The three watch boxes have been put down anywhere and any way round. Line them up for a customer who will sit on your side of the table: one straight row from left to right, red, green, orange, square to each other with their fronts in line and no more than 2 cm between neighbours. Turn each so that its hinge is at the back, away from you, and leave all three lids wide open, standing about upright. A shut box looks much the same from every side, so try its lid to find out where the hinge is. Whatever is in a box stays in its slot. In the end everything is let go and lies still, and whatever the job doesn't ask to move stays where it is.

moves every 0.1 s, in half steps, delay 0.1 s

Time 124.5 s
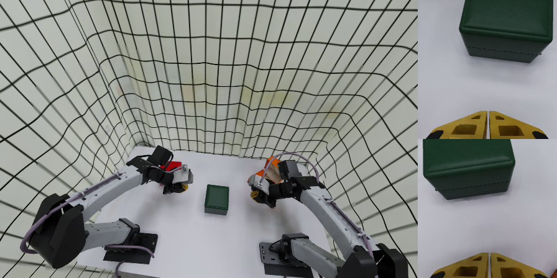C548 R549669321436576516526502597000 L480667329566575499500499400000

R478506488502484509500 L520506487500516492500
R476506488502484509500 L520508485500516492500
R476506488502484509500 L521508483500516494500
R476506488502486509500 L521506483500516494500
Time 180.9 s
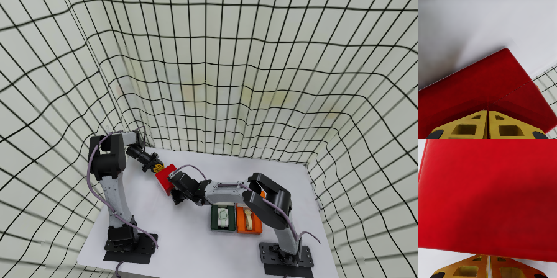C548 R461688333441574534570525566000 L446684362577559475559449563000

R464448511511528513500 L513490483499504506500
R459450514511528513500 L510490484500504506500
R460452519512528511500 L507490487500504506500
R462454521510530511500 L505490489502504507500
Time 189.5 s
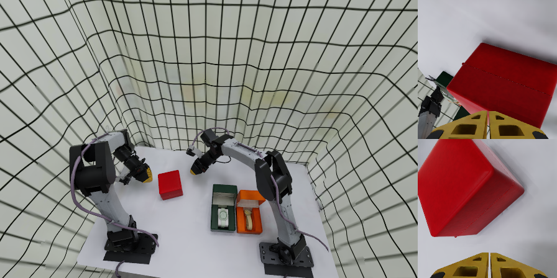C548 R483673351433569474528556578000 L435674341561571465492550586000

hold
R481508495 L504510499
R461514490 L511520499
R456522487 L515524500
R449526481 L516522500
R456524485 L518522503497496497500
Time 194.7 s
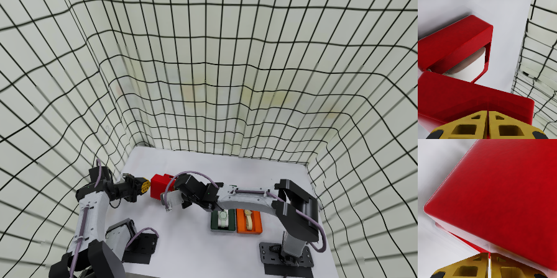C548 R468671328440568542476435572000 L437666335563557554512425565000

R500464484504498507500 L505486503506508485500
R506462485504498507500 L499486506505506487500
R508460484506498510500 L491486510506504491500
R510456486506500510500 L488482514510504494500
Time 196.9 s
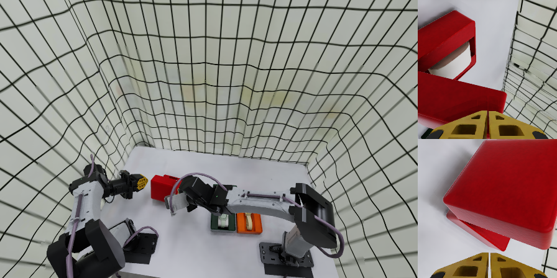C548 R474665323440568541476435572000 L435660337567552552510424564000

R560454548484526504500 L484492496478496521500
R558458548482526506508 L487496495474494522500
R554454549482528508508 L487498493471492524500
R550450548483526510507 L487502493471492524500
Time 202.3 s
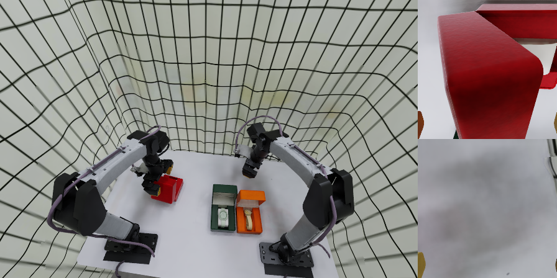C548 R553665357495598519544485588093 L453664334515598486526510596094

L493510469
L490502466
L489500468
L492502473
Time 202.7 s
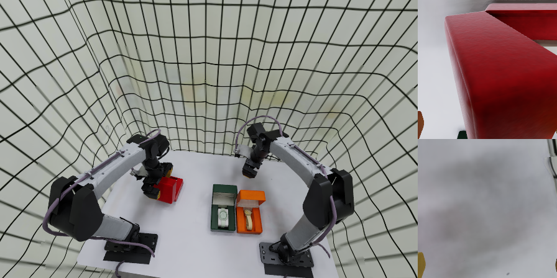C548 R553665357495598519544485588093 L453665331515598487526509596094

L492504475500500498495
L492504473500500498495
L491502471500500498490
L491500469500500500490
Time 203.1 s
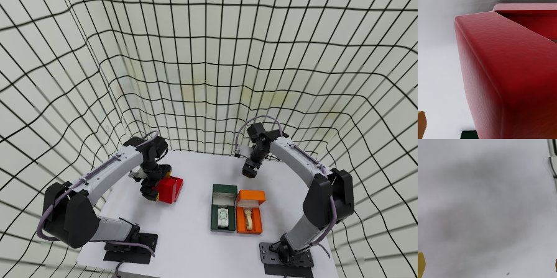C548 R553665357495598519544485588093 L452665329516598488526507596088

L494502474498500500490
L495506480498498500490
L494508484498498500490
L496508484498498500490
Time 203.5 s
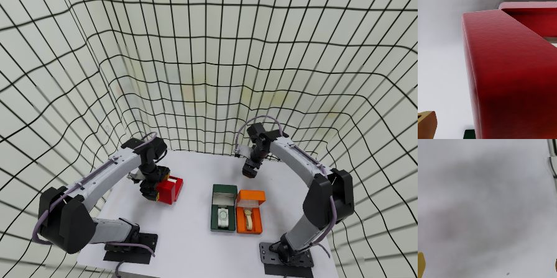C548 R553665357495598519544485588093 L452664327516598489526507596072

L495506486498500500490
L495506486498500500490
L496504491498500500490
L500502494498500500490
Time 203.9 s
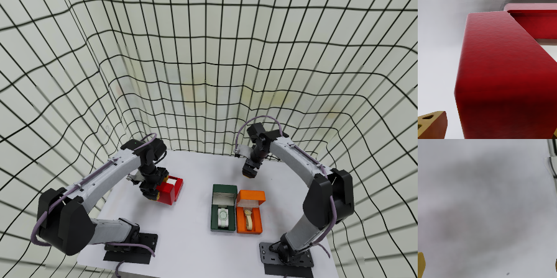C548 R553665357495598519544485588093 L451665326516598488526508596057

L500502498498500500490
L500502498500500498490
L500500498500500498490
L500500500500500498490
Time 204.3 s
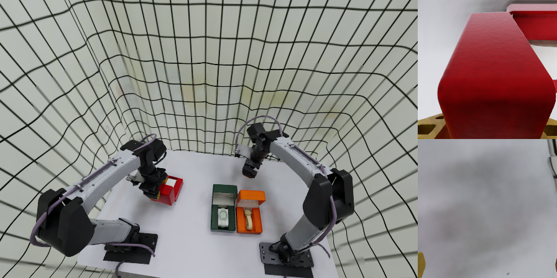C548 R553665357495598519544485588093 L451665325515598488526508596042

L501498502500500500490
L501500502500500500495
L501500502500500500495
L500500502500500500495
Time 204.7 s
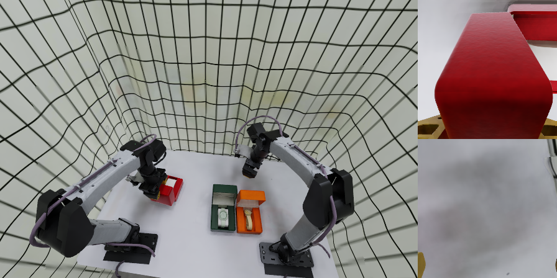C548 R553664357495598519544485588093 L451665325515598488526508596040

L501500502500500500505
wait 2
L500488502
L500476502
L502468500500504500500
L506464510505510497500
L507470512507518498500
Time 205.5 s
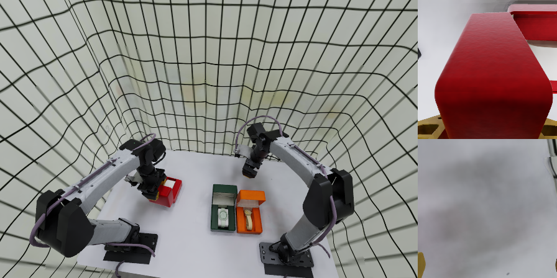C548 R553664357495598519544485588093 L450663324514598485526511596040

L508476508505526497500
L509482506504536499500
L509484504505542497500
L509486504505550497500
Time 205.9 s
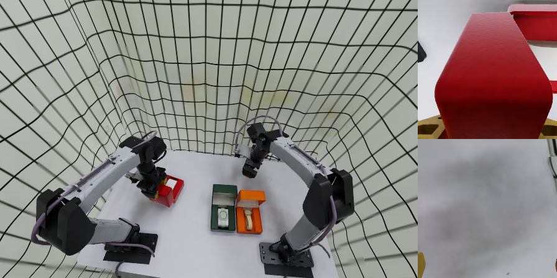C548 R553664357495598519544485588093 L451661324514598484534511594040

L509486504507554498500
L509488506506558500500
L509490506506558500500
L508490508506558500500
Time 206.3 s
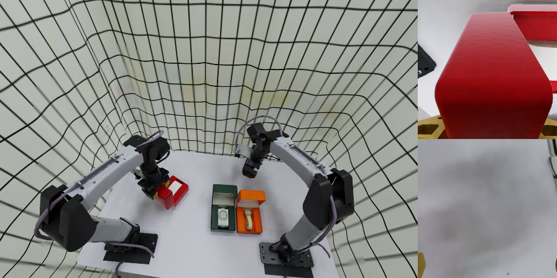C548 R553664357495598519544485588093 L453660322510598481558510581040

L508490508506558500500
L508490510506558500500
L508492510506558500500
L510492511506560500500
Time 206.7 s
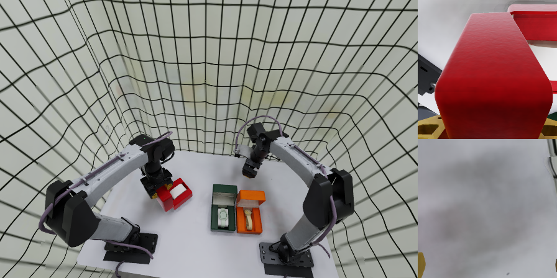C548 R553664357495598519544485588093 L454660322505598479578510562040

L510490511506560500500
L512490511504560499500
L511490513504558499500
L513490514504558499500
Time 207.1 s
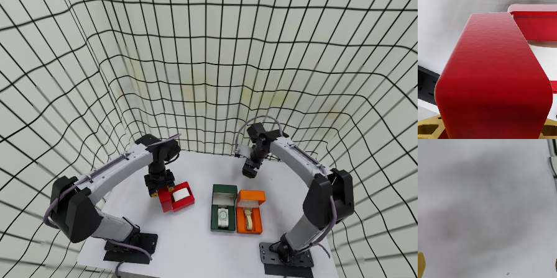C548 R553664357495598519544485588093 L456660322500598478592509539040

L513490514506558500500
L513490514506560500500
L515490514504560499500
L515492514504558501500
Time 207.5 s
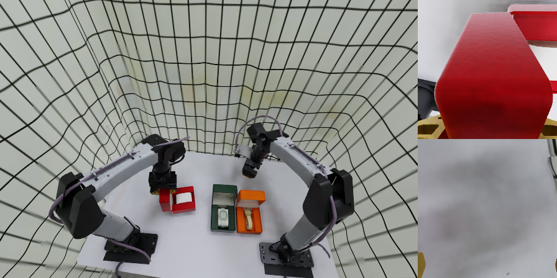C548 R553664357495598519544485588093 L458660322495598480598508516040

L517492515504558501500
L517492515504558499500
L519490515504558499500
L521490516504560499500
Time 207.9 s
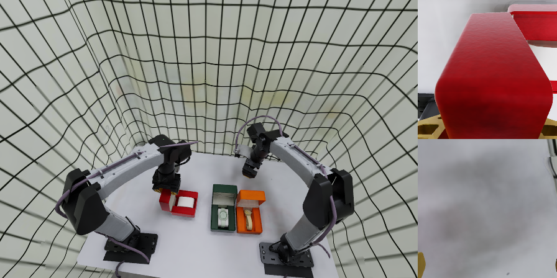C548 R553664357495598519544485588093 L461661323490598482599508488040

L523490514504560499500
L523492514504558499500
L525492515504558499500
L527492515506556500500
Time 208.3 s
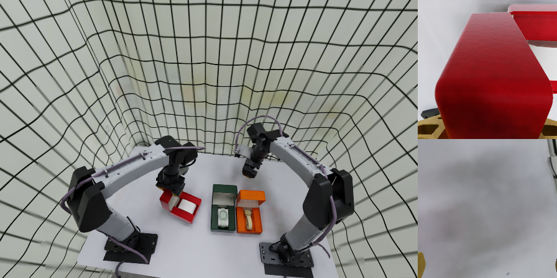C548 R553664357495598519544485588093 L464660323485598486590508458040

L529490516506554500500
L529490516506552500500
L529492518504550499500
L529492516505548497500
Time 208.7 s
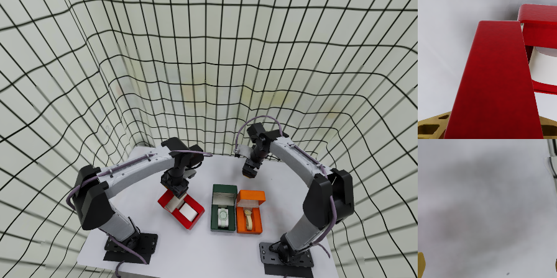C548 R553664357495598519544485588093 L468660322481598490577508437039

L531492516505546497500
L531492514505544497500
L534492513505542497500
L534492513505542497500
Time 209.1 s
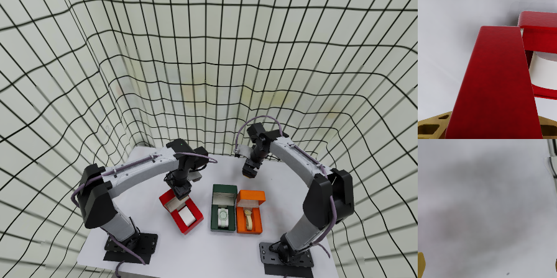C548 R553664357495598519544485588093 L471660322480598493564508423039

L534492513505540497500
L534492513505540497500
L534492511504540499500
L534492511504538499500
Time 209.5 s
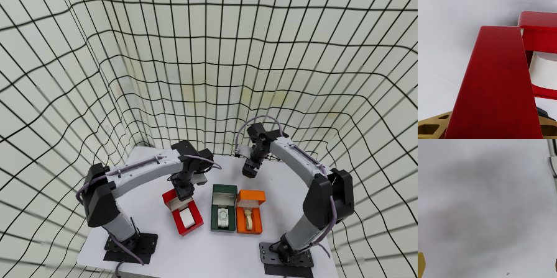C548 R553664357495598519544485588093 L475660322479598497546507412039

L536492511507538498500
L536492511507536498500
L537492509505536497500
L537494509505534497500
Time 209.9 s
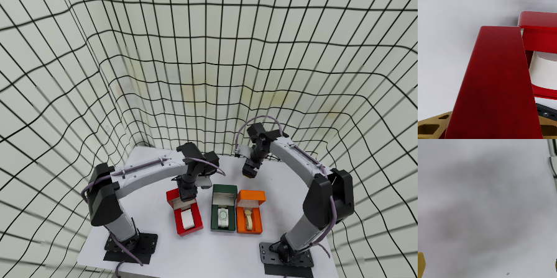C548 R553664357495598519544485588093 L479660322479598501531507405039

L537494509505534497500
L539494508505534497500
L539494508505534497500
L531494508504526499500
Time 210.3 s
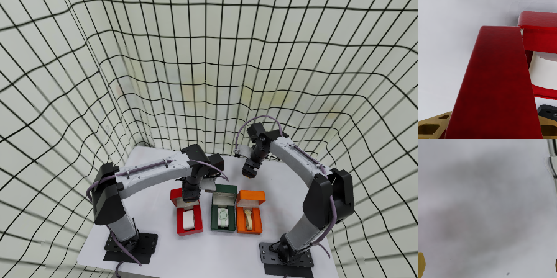C548 R553664357495598519544485588093 L483661321480598504516507401039

L527496509504522499500
L527496509505520497500
L529496509505522497500
L529498507505520497500
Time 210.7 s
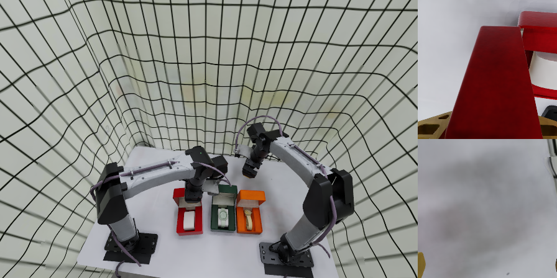C548 R553664357495598519544485588093 L486661321481598506506507400039

L529500507505520497500
L527500507505518497500
L522498510505514497500
L516496508504510499500
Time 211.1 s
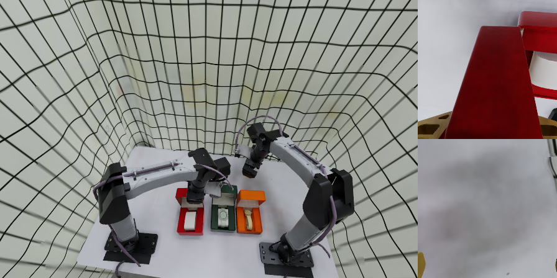C548 R553664357495598519544485588093 L488662320482598507498507400039

L514494510505506497500
L514492510505506497500
L514492510505504497500
L514492510505504497500
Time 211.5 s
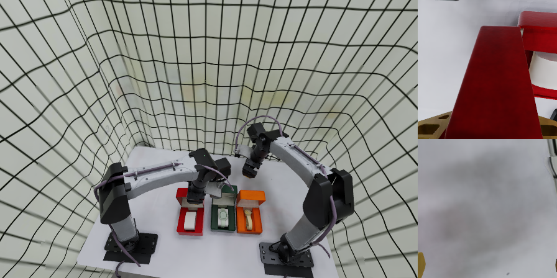C548 R553664357495598519544485588093 L489663320482598507497507400039

L511494507
L507498504
L503498503
hold
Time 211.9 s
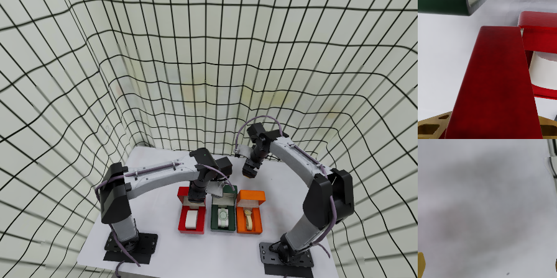C548 R553664357495598519544485588093 L490662321483598509495509400039

hold
hold
hold
L508502500
L516502500
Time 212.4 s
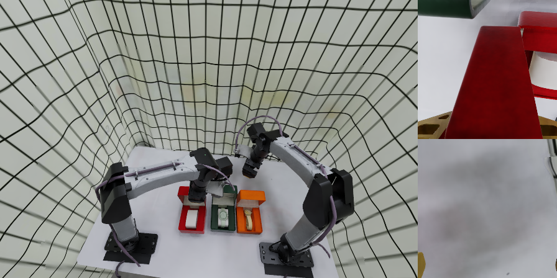C548 R553664357495598519544485588093 L491662322483598510495509401039

L523504500
L521504499
L515504500
L511506499
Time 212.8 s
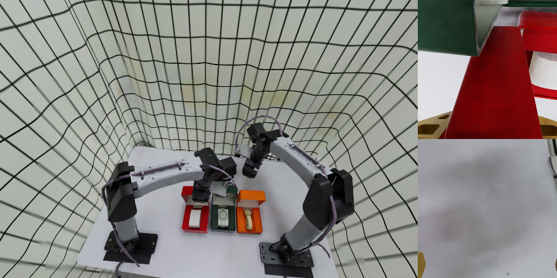C548 R553664357495598519544485588093 L494662322483598510494509401039

L509508498
L505510497
L502510499
L500510498
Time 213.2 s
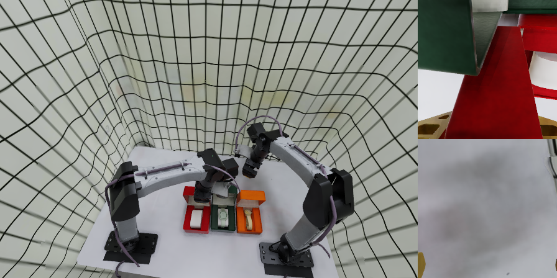C548 R553664357495598519544485588093 L496663322483598510493509401039

L499512498
L499512498
L499512498
L497512497
L497512495
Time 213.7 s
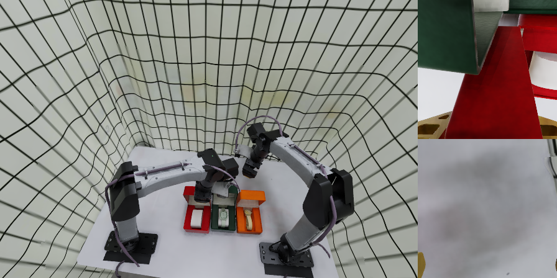C548 R553664357495598519544485588093 L496663322483598510493509401039

L497512495
L495512495
L495510495
L495508495
L495508495
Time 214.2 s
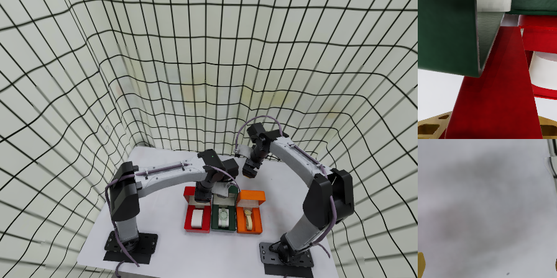C548 R553664357495598519544485588093 L496664322483598511494510401039

L495506497
L495506497
L495506497
L495506497
L495506497
L495506497
L495506497
L495506497
L495500497
L495492497
L492488498
L492484498501500502500
L491484502504498501500
L488484505506496500500
L484484504508496500500
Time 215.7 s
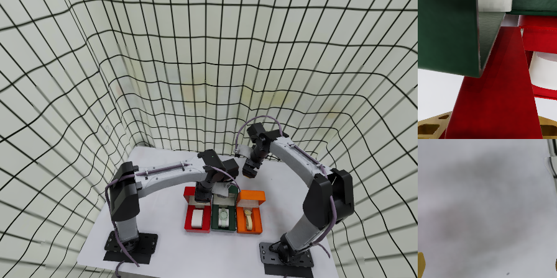C548 R553664357495598519544485588093 L496664322483598511495511401039

L482482508511496499500
L478486507512496501500
L477488509512498503500
L479492509510498502500
